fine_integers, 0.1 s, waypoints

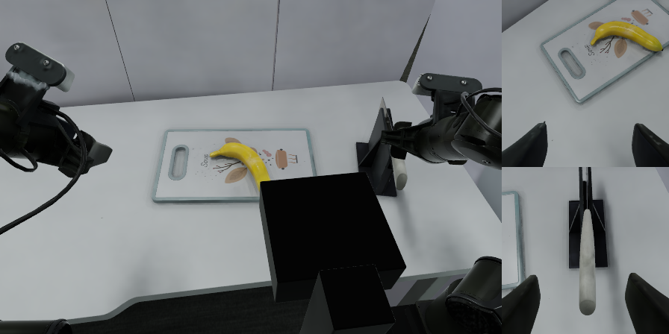R 226 -278 226, 63 -15 -76, -24 -97 -1, 60. L 208 219 306, 56 -33 -76, -63 -77 -13, 59. Camera -164 37 659, 65 -7 -76, -11 -99 0
22580,-27788,22597,28551,-3596,10619,5982,20825,21886,30619,26560,-10131,10324,5919

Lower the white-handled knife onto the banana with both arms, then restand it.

22465,-28065,22314,28386,-3545,10630,6025,20799,21862,30602,26515,-10158,10283,6012
